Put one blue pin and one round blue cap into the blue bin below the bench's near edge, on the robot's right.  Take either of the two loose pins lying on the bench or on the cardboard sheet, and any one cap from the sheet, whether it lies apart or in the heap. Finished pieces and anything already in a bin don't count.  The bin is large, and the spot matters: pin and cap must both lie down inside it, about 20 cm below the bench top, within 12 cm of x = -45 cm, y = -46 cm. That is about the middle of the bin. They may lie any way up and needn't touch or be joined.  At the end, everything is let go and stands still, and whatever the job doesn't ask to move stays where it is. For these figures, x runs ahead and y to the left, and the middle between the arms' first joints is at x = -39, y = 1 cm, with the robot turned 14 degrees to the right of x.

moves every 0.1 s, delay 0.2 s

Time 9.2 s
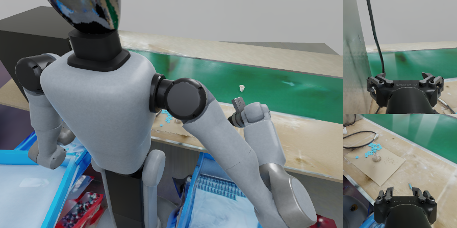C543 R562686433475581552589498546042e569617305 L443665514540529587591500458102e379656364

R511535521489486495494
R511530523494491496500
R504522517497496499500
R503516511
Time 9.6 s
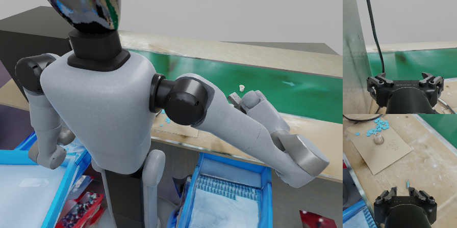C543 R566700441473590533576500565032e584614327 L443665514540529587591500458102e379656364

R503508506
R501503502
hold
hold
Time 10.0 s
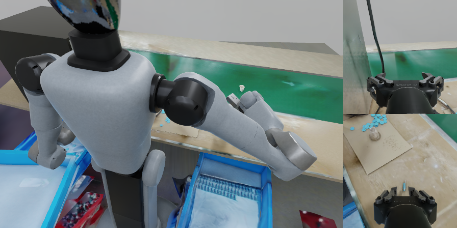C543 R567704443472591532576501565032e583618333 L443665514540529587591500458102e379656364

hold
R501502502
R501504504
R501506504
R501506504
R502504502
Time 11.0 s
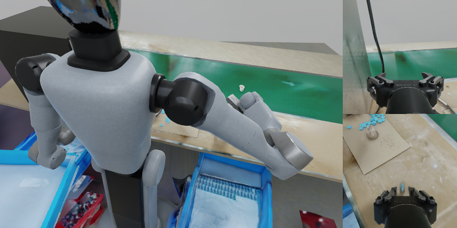C543 R567707445472591532576501565032e582620334 L443665514540529587591500458102e379656364

R500506500
R500507500
R500508499
R500506499e502497500
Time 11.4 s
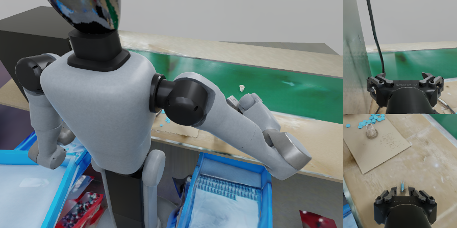C543 R567710445472591532576501565032e582621335 L443665514540529587591500458102e379656364

R500506499e502497501
R502506499
R503507500
R500500500
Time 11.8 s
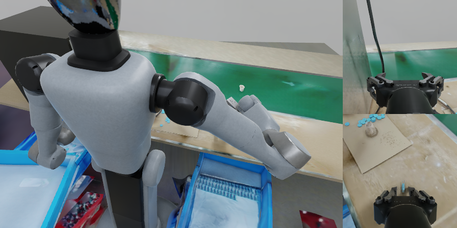C543 R567711445472590532576500565032e582621335 L443665514540529587591500458102e379656364

R500500500500500500500
R500500500
hold
hold
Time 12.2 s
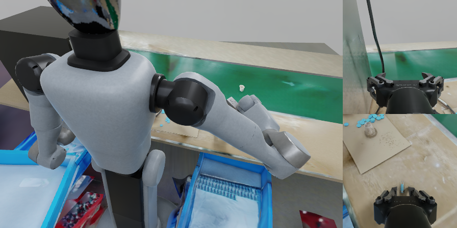C543 R567711446472590532576500565032e582621336 L443665514540529587591500458102e379656364

hold
R501501499
R500503499
R500502499500500500474
R500502499500500500474
R500502499500500500483
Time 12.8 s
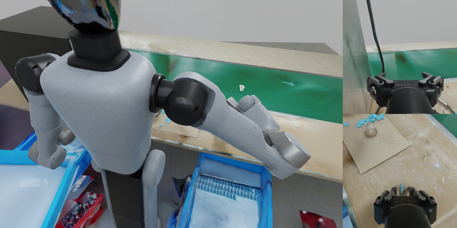C543 R567711446472590533576500565023e582621335 L443665514540529587591500458102e379656364

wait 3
R500496499
R500492499
R500492500
R499495501
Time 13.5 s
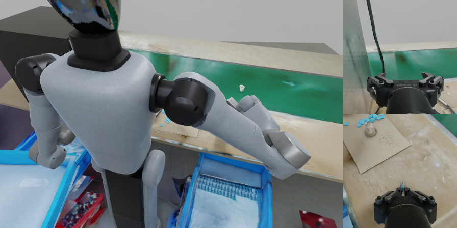C543 R567711446472590532576500565008e582620335 L443665514540529587591500458102e379656364

R499497501
R499497501
R499497501
R499497501
R500498501
hold
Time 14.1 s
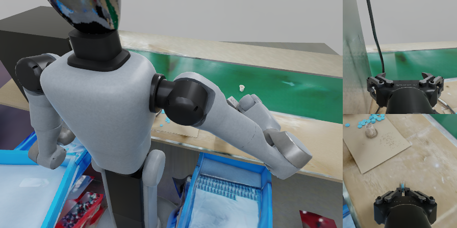C543 R567710446472590532576500565008e583619334 L443665514540529587591500458102e379656364

hold
R500491495500500500495
R500484489500500500495
R502479470499498498495
R501479455497495497505
R502484440495492495500
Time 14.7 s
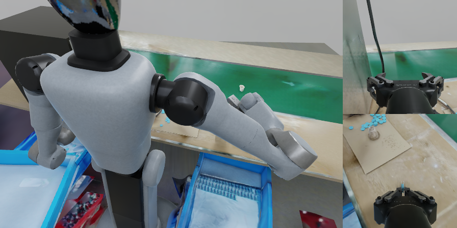C543 R567704441472590532575500566007e585612330 L443665514540529587591500458102e379656364

R501489434495490494500
R501496427494488493500
R500499426493487492500
R501507424491486492500
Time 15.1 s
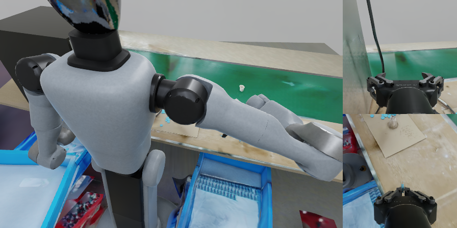C543 R569698417475594525567498574008e590585323 L443665514540529587591500458102e379656364

R501513420490486492500
R500524426492490494500
R500530434494492495500
R499542442496495498500e504517500
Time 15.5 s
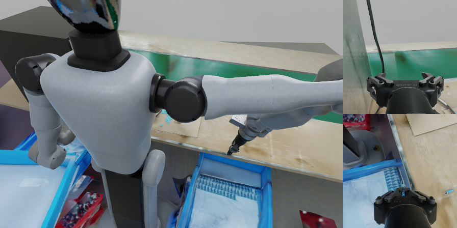C543 R570702389483598512553499585008e593556332 L443665514540529587591500458102e379656364

R497551449e505535490
R500560459
R501564467
R502567476
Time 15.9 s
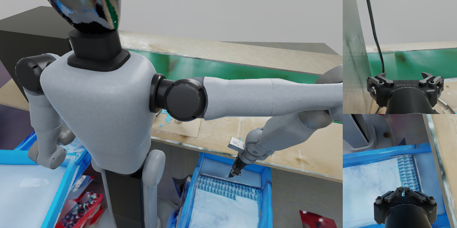C543 R569721370484598508547500588008e592566328 L443665514540529587591500458102e379656364

R502568480
R502562485
R503557487
R503547488
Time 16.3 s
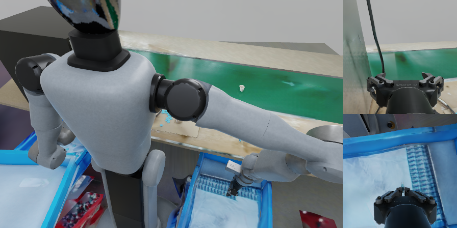C543 R569744362484598508548501588008e587590314 L443665514540529587591500458102e379656364

R502539489
R502527492
R501520493e488519496
R501510496e492511496
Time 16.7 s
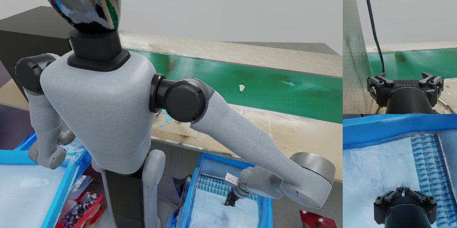C543 R570762358484598508549501587008e579608310 L443665514540529587591500458102e379656364

R500504498
R500502497
R499502497
R499501497
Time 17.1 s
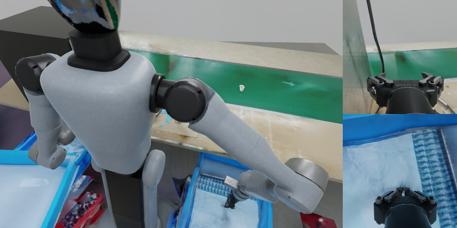C543 R570765358485598508549500587008e577611309 L443665514540529587591500458102e379656364

R499501498
hold
hold
hold
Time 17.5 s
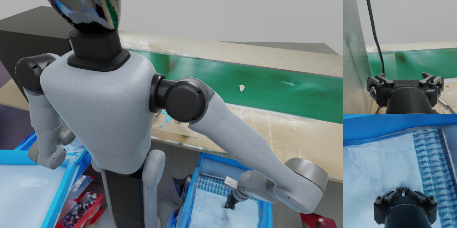C543 R570765357484598508549501587008e577612309 L443665514540529587591500458102e379656364

hold
R500501500
R500503501
R500504501
R500504501
R501503501
R501503501
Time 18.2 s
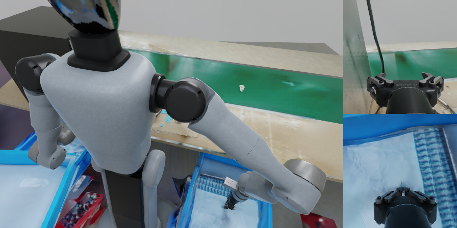C543 R570766357484598508549501587008e576613309 L443665514540529587591500458102e379656364

R501503501
R500504501
R500500500
R500500500
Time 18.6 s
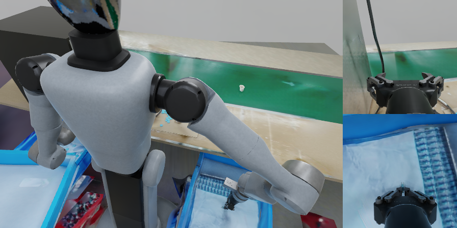C543 R570767357484598508549501587008e576614309 L443665514540529587591500458102e379656364

hold
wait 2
R501499501500500500525
R500499501500500500525
R498490504500500500519
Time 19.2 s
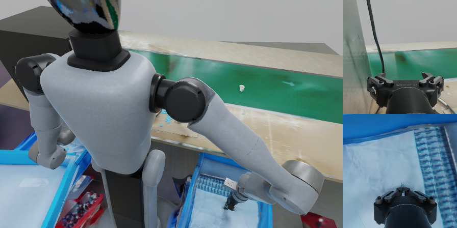C543 R570767357484598508549501587012e576613309 L443665514540529587591500458102e379656364

R495480506500500500505
R490462512500493499500
R485450515501488499500
R481439522502481499500
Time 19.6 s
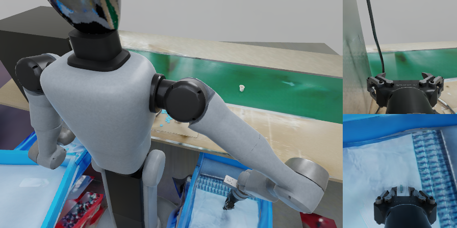C543 R569760358485599506547501588031e580606310 L443665514540529587591500458102e379656364

R478435521501477498500
R475434525501473498500
R471436527501471498500
R469440533502470498500
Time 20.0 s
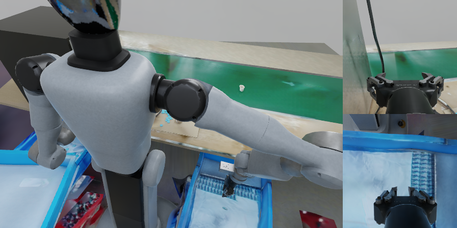C543 R562735366487599503518499598031e588589315 L443665514540529587591500458102e379656364

R466443538503468498500
R462449543503468498500
R460454547503468498500
R455462554504469498500e479583492
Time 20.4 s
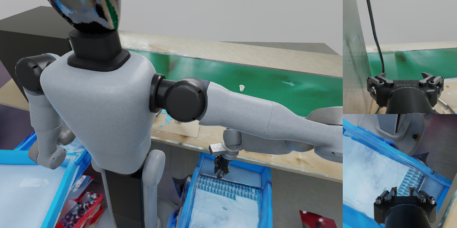C543 R552714378491600498472499596031e590586320 L443665514540529587591500458102e379656364

R453467558504469498500e475594512
R447475561504470500500
R450481562505471499500
R450490561504474499500
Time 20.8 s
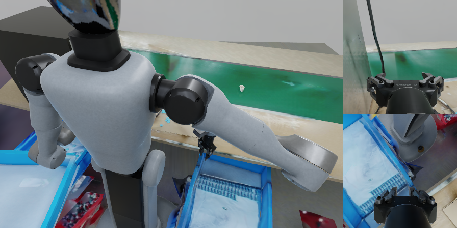C543 R535701398496600497433500574031e585610328 L443665514540529587591500458102e379656364

R455495558502475497500e510493610
R457499557502479496500e497490606
R458500558502482496500
R457504556501490498500
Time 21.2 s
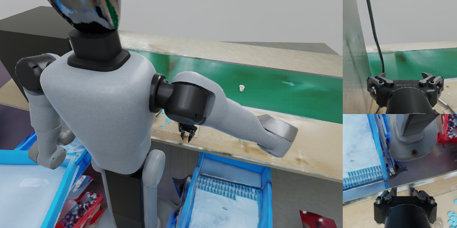C543 R515699421498600499412499547031e581620362 L443665514540529587591500458102e379656364

R456506556500497499500
R460510551e464499560
R463512548
R472514538
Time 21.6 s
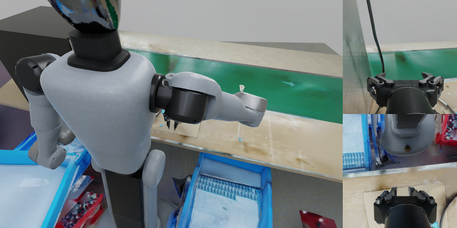C543 R496701443499600499408500539031e571620391 L443665514540529587591500458102e379656364

R476515529e475493531
R486515519e486486525
R494511514
R499507506
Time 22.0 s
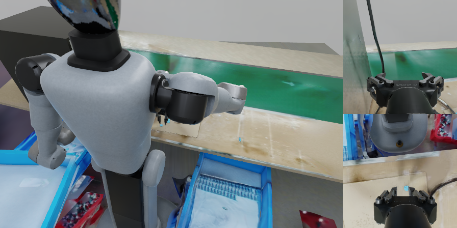C543 R486706455500600500408500539031e560620405 L443665514540529587591500458102e379656364

R499502502e499496504
Re501495502
hold
hold
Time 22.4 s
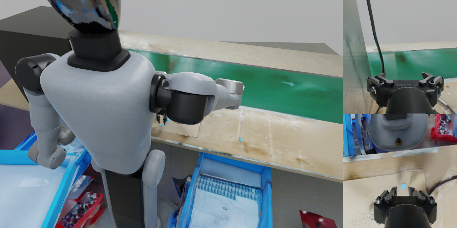C543 R486708456500600499408501539031e558618408 L443665514540529587591500458102e379656364

hold
R499503500
R498505501
R498507500e499487509
R498505499e501482511
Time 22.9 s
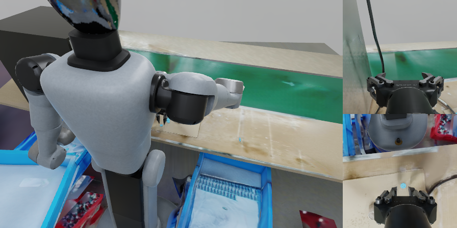C543 R486709457500600500408500539031e558616409 L443665514540529587591500458102e379656364

R503502502
R502503502
R500504500
R500504500e500487508
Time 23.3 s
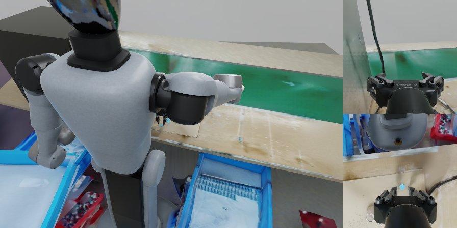C543 R485711457500600500408500539031e558612412 L443665514540529587591500458102e379656364

R500505499e500484509
R500500500500500500500
hold
hold
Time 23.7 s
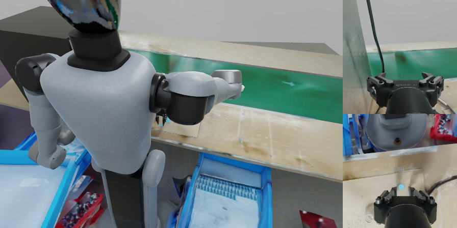C543 R484711457500600500408500539032e558609414 L443665514540529587591500458102e379656364

hold
R500502500
R500504500
R501503500500500500479
R501503500500500500479e499496503
R500503499500500500484e499496503
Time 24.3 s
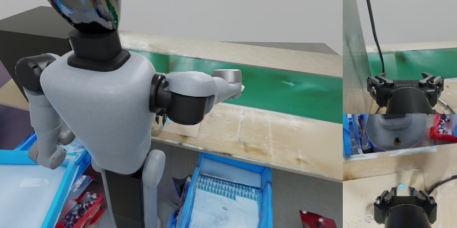C543 R484711457499600500408500539027e558609414 L443665514540529587591500458102e379656364

R501503499500499499495
R501503499500499500495
R501502499500500500495
R501497499500500500505
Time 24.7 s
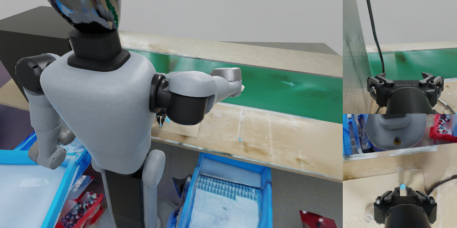C543 R484711457499600500408500539016e558608415 L443665514540529587591500458102e379656364

R501493498
R501493499
R500496500e500494503
Re499495503
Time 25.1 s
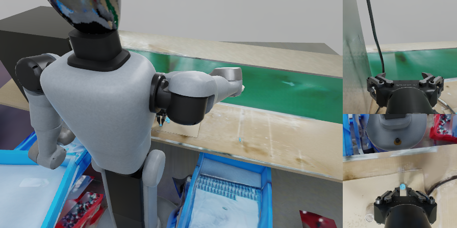C543 R484710457499600500408500539016e558607415 L443665514540529587591500458102e379656364

hold
hold
hold
hold
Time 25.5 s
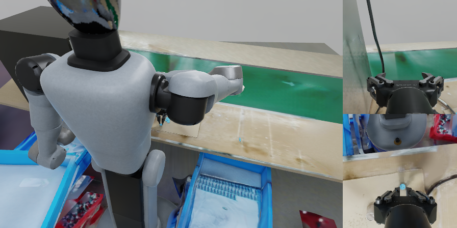C543 R485709457499600500408500539016e560605414 L443665514540529587591500458102e379656364

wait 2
R504492495
R508485489
R521480474
R530479461e536476478
R538484448e542475468
R541487443
